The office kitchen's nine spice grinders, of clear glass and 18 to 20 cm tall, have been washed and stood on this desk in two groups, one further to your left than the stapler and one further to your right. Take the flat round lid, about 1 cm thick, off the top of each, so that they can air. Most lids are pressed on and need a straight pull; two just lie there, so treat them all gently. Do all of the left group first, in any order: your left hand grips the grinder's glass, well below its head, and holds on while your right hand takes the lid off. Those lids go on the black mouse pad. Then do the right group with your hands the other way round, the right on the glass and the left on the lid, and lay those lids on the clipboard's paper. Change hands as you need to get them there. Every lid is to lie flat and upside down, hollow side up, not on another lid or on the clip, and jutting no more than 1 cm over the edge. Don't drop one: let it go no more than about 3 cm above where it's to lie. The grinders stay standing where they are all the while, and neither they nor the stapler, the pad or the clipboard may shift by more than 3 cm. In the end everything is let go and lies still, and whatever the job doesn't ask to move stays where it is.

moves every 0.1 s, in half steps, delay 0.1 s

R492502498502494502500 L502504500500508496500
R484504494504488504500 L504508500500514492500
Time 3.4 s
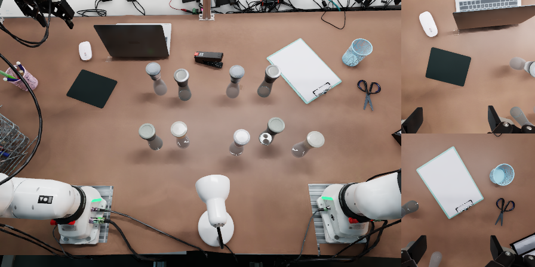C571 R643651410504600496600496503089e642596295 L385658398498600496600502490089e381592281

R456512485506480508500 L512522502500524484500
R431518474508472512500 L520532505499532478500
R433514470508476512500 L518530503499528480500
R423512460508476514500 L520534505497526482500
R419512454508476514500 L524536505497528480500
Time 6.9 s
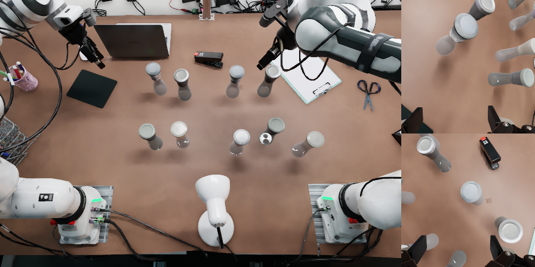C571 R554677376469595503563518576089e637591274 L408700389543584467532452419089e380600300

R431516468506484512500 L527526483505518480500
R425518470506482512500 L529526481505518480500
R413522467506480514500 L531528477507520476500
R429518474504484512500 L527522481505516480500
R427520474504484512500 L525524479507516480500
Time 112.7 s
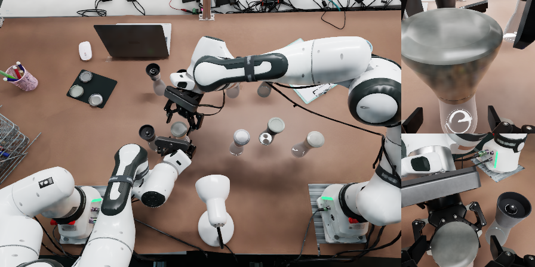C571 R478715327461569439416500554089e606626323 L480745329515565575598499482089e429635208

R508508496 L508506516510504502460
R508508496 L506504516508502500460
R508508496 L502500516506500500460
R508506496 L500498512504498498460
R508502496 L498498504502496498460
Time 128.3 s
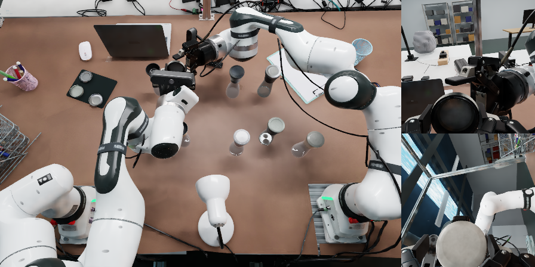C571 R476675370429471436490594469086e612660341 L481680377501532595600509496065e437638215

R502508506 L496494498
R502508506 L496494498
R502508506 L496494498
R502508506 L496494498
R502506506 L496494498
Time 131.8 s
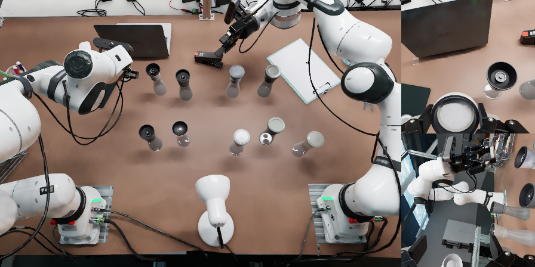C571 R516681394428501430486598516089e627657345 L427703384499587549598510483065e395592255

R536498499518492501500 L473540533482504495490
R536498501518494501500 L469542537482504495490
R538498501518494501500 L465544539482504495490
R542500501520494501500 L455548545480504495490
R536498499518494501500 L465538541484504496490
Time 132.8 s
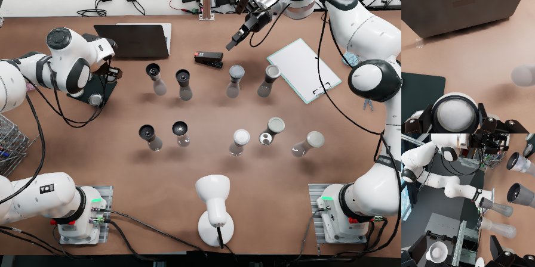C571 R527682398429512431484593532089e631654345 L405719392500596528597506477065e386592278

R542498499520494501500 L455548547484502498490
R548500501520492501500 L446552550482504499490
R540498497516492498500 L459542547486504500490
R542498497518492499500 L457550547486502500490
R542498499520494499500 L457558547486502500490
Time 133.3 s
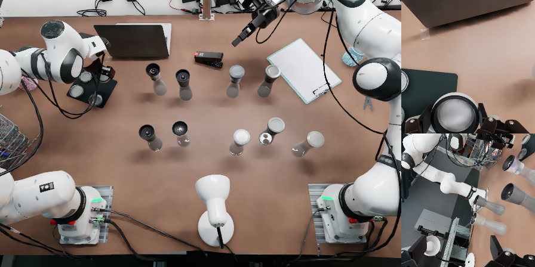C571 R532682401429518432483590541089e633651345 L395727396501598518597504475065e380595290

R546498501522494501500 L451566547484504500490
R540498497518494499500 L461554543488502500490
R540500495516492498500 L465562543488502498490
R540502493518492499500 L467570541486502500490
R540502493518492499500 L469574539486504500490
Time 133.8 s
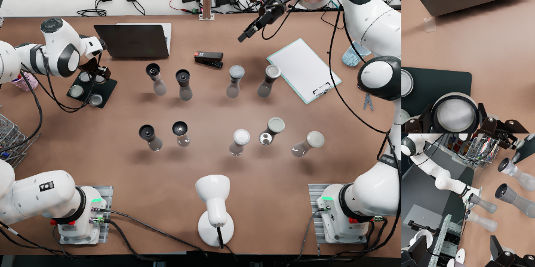C571 R539682404429525434482584551089e636649344 L385739400500600507596502473065e374601303

R534500491516492498500 L477560537490502500490
R530498489514492498500 L487558534492502500490
R526500487512492498500 L495552528
R524500485510494498500 L499546524496502500490
R522500485510494498500 L501540524496500500490
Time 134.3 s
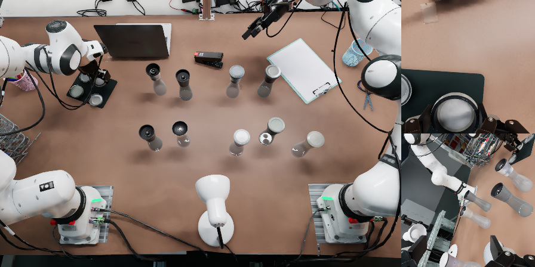C571 R542682406429528436482581556089e637647344 L381749402500600501596500472065e370607311

R518502485508494498500 L503530524e503526532
R516502486508494496500 L503526522e507522528
R512502486508494496500 L505522520
R512502486508494496500 L511520520
R510502488508496498500 L511520520
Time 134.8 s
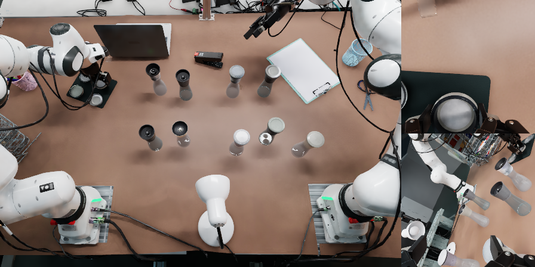C571 R544682406429530436481579558089e638646343 L380755402500600499596500472065e369611316

R512502488508496498500 L511522522
R512502488508496498500 L509524522
R510502488506496496500 L509518522
R508502490506496496500 L509514524
R506502490506496496500 L509508524
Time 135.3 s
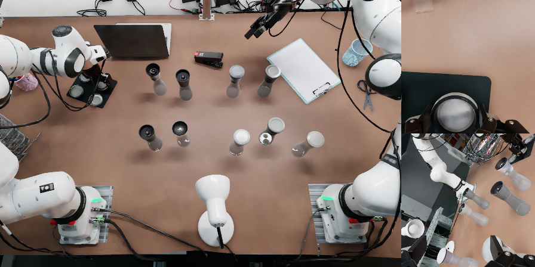C571 R545681406430531436480578559089e639645343 L380758402500600498596499472065e369612317

R506502490506496496500 L509506524
R504502490 L509504522
R504500492 L509504522
R502500494 L509506518
L506506514
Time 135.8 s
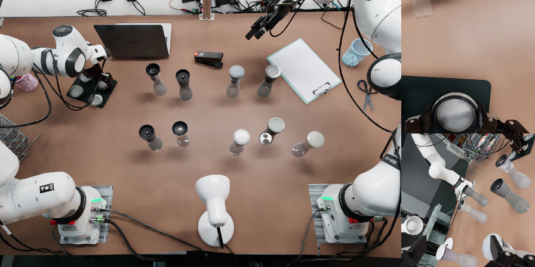C571 R545682404431534436480577561089e639643342 L381758404500600499596500471065e370613318

L502504508
hold
R500502504
hold
L500498498
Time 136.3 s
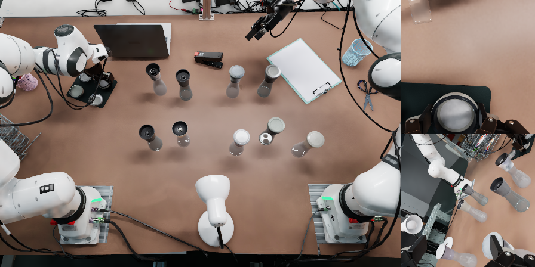C571 R546682404432534436481577561089e639642342 L381759406500600500596500471065e370614319

L500498496
L500498496
L500498496
L500498496
L500498496
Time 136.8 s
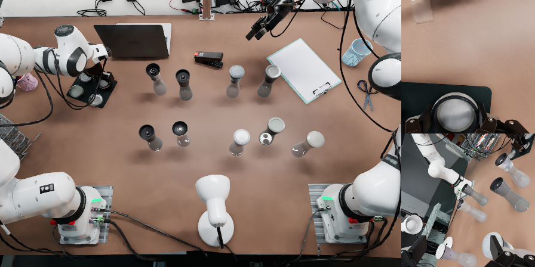C571 R546682404432534436481577561089e639642342 L381759406500600500596500472065e370614319

L500498496
L502500498
L502504500
L502506502
L502510504
L502510504500500500514
L504510502500500500510
L502508502500500500510
R498498502 L502508502500500500506
R498496502 L502508502
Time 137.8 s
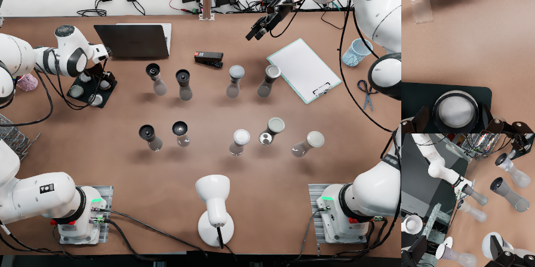C571 R546682404431534436481577561089e639643342 L381759406500600500596500472075e370614319

L502508502
L502508502
L500506502
L500504504
L500500504
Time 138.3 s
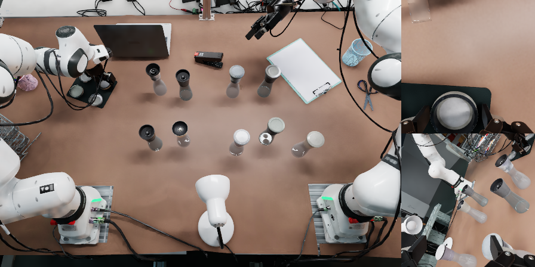C571 R545682405431534436480577561089e639643342 L382760405500600500596500472075e370614319

L500498504
R500502498 L500474504
R502502500502500502500 L500450502
R508508500506498504500 L508424500500504498500
R516512500510498504500 L518400493502506496500
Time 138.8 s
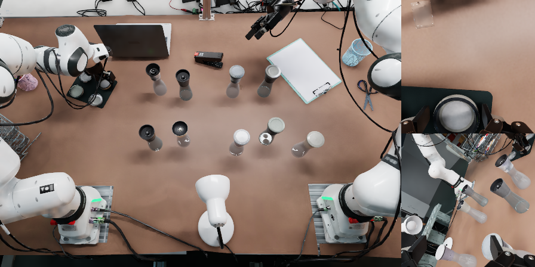C571 R545682405431534436480576561089e639643342 L381758408500600501596501472075e370614319

R518514501512498504500 L524398485502508494500
R524518499512498504500 L537396479502508492500
R528522495512498504500 L547402471500510490500
R530524493512496504500 L555406468500512490500
R532526491512496502500 L563410466500512490514
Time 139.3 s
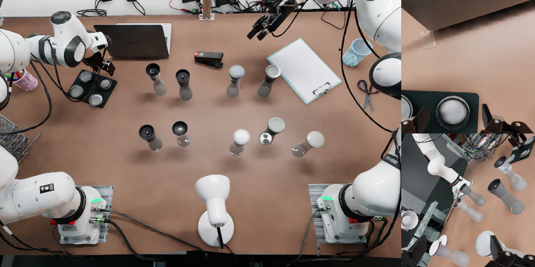C571 R548684406431535437476571566089e640643342 L387743411501600505595501469075e372608313

R534524489514496502500 L567414466502512490514
R534524489514498502500 L569416464502514490514
R528516487512498500500 L551436464500512492500
R531516483510498500500 L553440464500512492500
R533516483512496498500 L557440466500512492500
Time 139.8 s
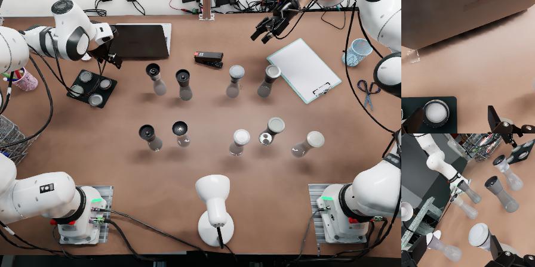C571 R553689407430536438472566570089e643643342 L400730412505599509593499464089e376603307

R535518483514496500500 L569436468502512490500
R529514483512498498500 L557446468500510492500
R531516483510498498500 L561444468500512492500
R533518483512498498500 L565444468500512492500
R537520483512496498500 L577442470502514492500
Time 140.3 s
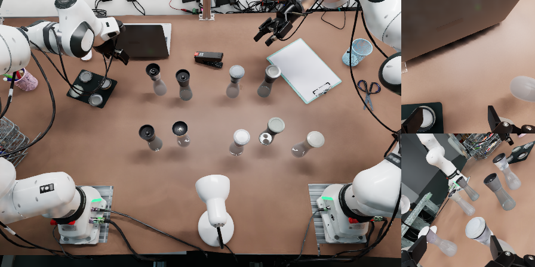C571 R557692407430538439470561573089e646641342 L413722412509599512591497459089e379601302

R533516483510498498500 L561450472500512494500
R533516483510498498500 L567450474500512494500
R535518483512498498500 L571448476502512492500
R537520483512498498500 L579446478502512492500
R539522481512498498500 L587446479502512490500
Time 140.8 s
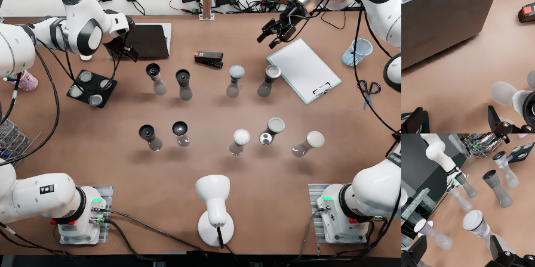C571 R560695408430539441467556576089e648640341 L425715411512598515589496454089e381599300

R539522481512496498500 L591448477502512490500
R539522481512496498500 L589450477502512492500
R539522483512498498500 L591454477502512492500
R539522483512498498500 L593458479502510492500
R541524483512498498500 L595460479502510490500
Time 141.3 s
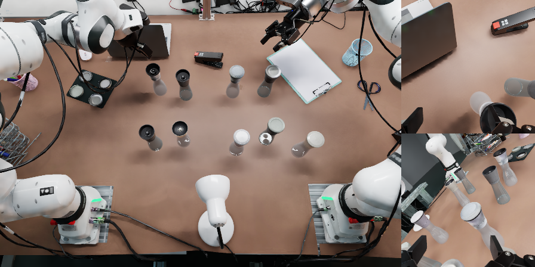C571 R565698408430541442465551579089e651639340 L442708410517597518585495447089e384599299

R535518481510498498500 L571470482502508492500
R535518481510498498500 L573474484502508492500
R535520481512498498500 L578478486502508490500
R539522481512498498500 L590478487504508490500
R535518481510498496500 L576484490502506490500
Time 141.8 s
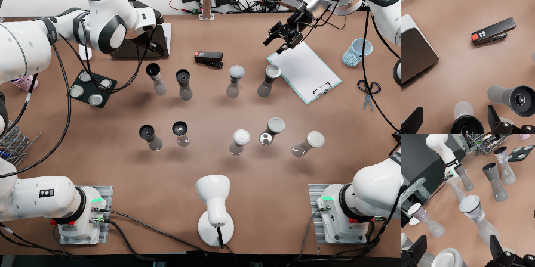C571 R569702408429542444462545581089e653638339 L458703408521596520581494442089e387599299

R535518481510498496500 L582490491502508492500
R537520481512498496500 L586494495502510492500
R539522481512498496500 L596494495504512490500
R535518481510498496500 L578496498504510492500
R537518481510498496500 L580498496504508492500
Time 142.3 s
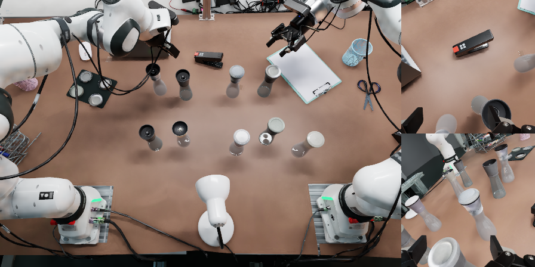C571 R573705408429544445461540583089e655637339 L473701406527594522577493437089e390600301

R537520481510498498500 L582498497504508492500
R539522481512498498500 L594496495506510492500
R537520481510498496500 L578496496504510494500
R537520479510498496500 L582498495504510494500
R537520479510498496500 L584498497504510492500
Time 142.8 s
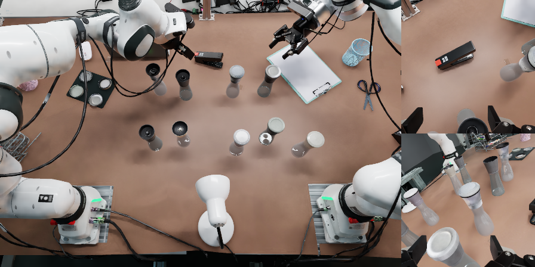C571 R576708408429545446459535584089e657636338 L486701405530592524574493433089e393603304

R539522479510498496500 L592498495506510492500
R537520479508498496500 L574500496504508492500e527520519
R539520481510498496500 L578500496504508492500
R539522481510498496500 L580502496506508492500
R541524481512498498500 L590500495506510492500
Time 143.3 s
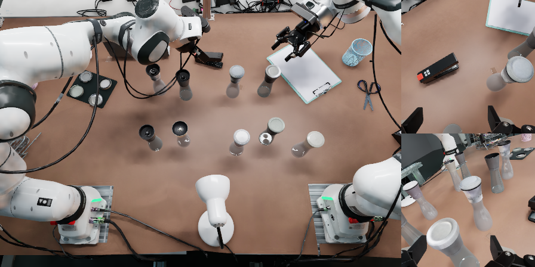C571 R579711408429546448457530585089e659636338 L501701402535590526570493429089e398606307

R537520479510498496500 L570500498506508494500
R537522479510498496500 L574502498506506494500
R539522479510498496500 L578502498506506492500
R541524479512498496500 L588502497508508492500
R537520479510498496500 L572500498506506494500
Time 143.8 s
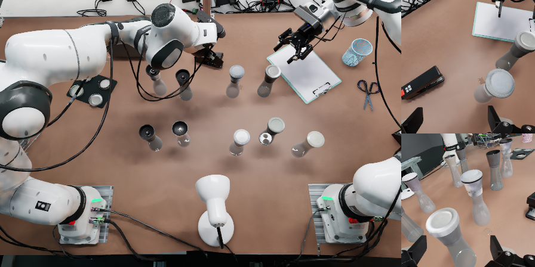C571 R582715408428547449455524586089e661636337 L516702400540587528566493425089e404610310

R537522477510498496500 L576502498506506492500
R537524477510498496500 L580502498508508492500
R539526477512498496500 L588502497508508490500
R537520477510498496500 L572500498506506492500
R537522477510498496500 L576502498506506492500
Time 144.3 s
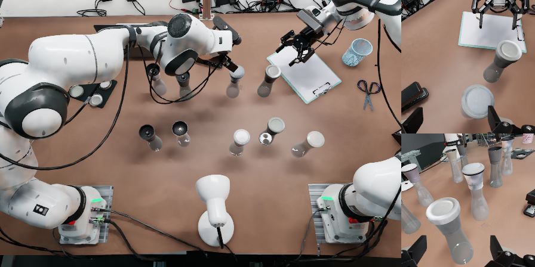C571 R586719408428549451454518587089e663636337 L531704396545584529562494422089e410615312

R537524477510498496500 L580502498508506492500
R539528475512498496500 L590502499510508490500
R535522475508498496500 L572500500508506492500
R535524473510498496500 L576502500508506492500
R533526473510498496500 L580502502508506492500
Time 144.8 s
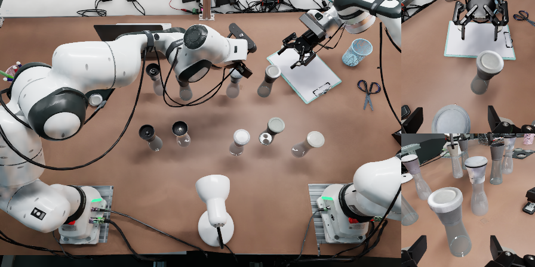C571 R588723408427550453453512587089e664636336 L545706393550581531557496418089e418621313

R533528473512498498500 L586500501510506490500
R531530471512498498500 L586502501510506490500
R527528469510498496500 L578504502510506490500
R525526469510498496500 L566502508508506490500
R523520471508498496500 L554500514506504490500
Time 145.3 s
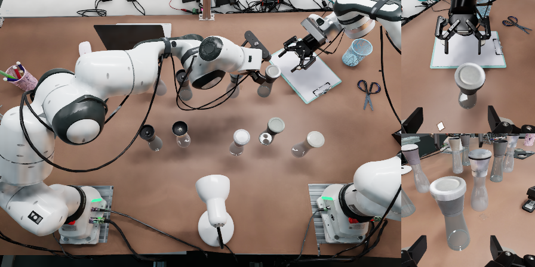C571 R590727408426551455451506587089e666636335 L559708389554578532553498415089e426628314

R521516471506498496500 L541496517506502492500
R523510473504500494500 L527492521506500494500
R519512473504500494500 L521490521506502494500
R517512471506500494500 L519490519504502494500
R513514468506498496500 L519492519504502494500
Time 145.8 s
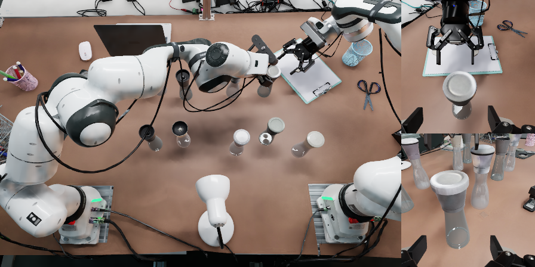C571 R590731407426551457451502587089e666636335 L566710388558575533551499414089e430634314

R511514468506498496500 L522494517504502494500
R511512468506500496500 L524494517504502494500
R511510470504500496500 L522494517506504494500
R513506470 L515492518504502496500
R517502473 L509490520
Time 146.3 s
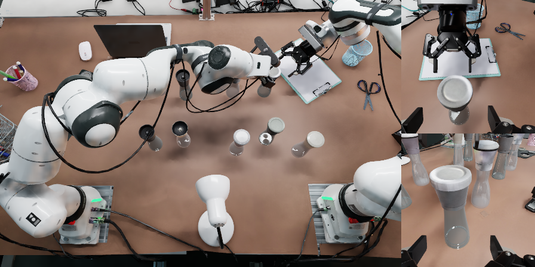C571 R588733405426552457450500586089e666635335 L569712388559574533550499413089e432637314

R519500477 L505486520
R519498477 L501486520
R519498479 L501486518
R517498476 L499486518
R511498478 L500488516
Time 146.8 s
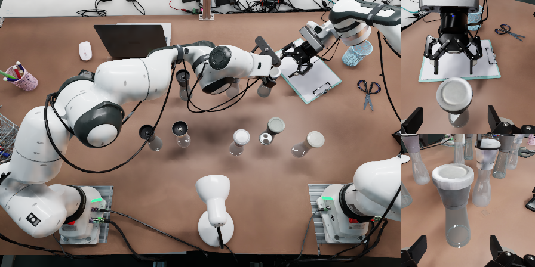C571 R590733404427553458450499587089e667634334 L570711389560573534550499413089e432638315

R503502482 L500494510
R496504490 L500500506
R494504498
R494502504
R496500506
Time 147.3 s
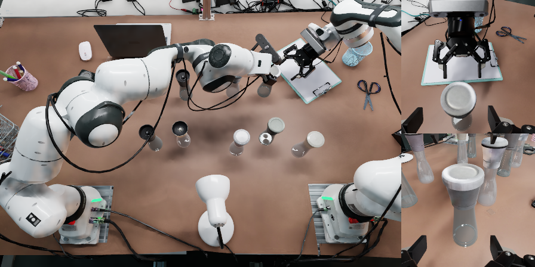C571 R591733401428555457449501586089e667631332 L570710391560572534549500413089e433638315

R494498508
R494498506 L498498498
R494500506 L498498496
R496500506 L498498496
R496500506 L500498496
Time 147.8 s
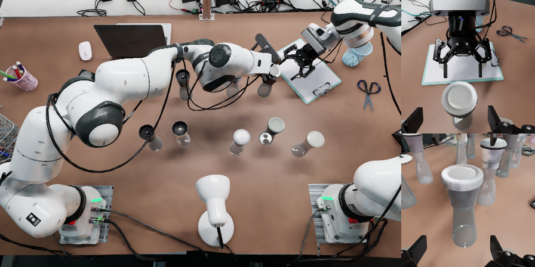C571 R591733401427554458450500587089e667631332 L570710391560572534549500413089e433639315

R498500506 L500498496
R500500506 L498498496
R500500504
hold
hold
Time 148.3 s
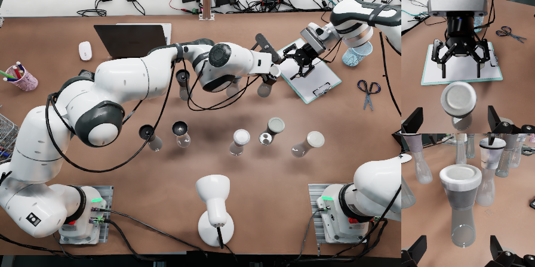C571 R591733402427554458450500587089e666631333 L570710391560572534549500413089e432639315

hold
hold
R482512489 L502504500
R467524481 L506508502
R445538470 L514518506
R431550460 L524524511
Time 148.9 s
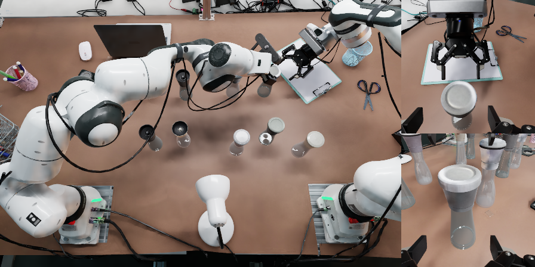C571 R588734401427554457450500586089e666632333 L570710391560573534549500413089e432639315

R443542464 L526522511
R447538464 L536528515
R451534466 L543532517
R459528471 L547534519
R465524473 L549532520
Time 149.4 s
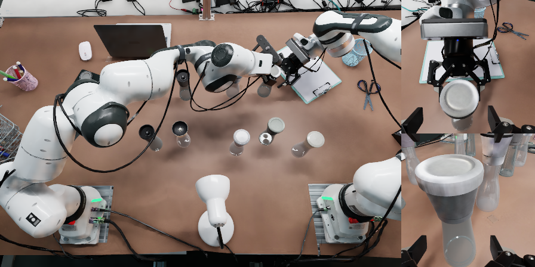C571 R578742396427554457449501586089e662633335 L572715392559574533549500413089e434644316

R477516479 L543526517
R484508486 L540520515
R490502490 L532512513
R494500492 L526506509
R494500492 L522502507
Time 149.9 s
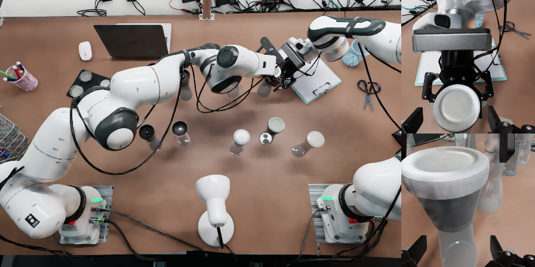C571 R574745394428554457449501586089e661634336 L576719394559573533549499413089e438652316

R494500492 L520502505
R494500492502502500460 L518500503
R496498492502502500460 L516502502
R500496494502502500460 L516502500
R504494496502500500460 L516502500
